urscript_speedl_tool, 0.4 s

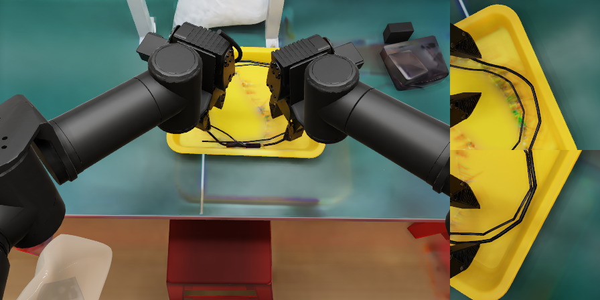R 119 831 366, -1 100 0, 43 0 -91, 49. L -39 807 383, 1 100 0, 45 -1 89, 49. Camera 855, -1 94 35, 100 1 0

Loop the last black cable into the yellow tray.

speedl(in_tool([0.024, 0.015, -0.110, 0.00, 0.00, -0.31]), a=5) # right
rq_move(137) # right
speedl(in_tool([0.025, -0.017, -0.103, 0.00, 0.01, 0.32]), a=5) # left
rq_move(138) # left
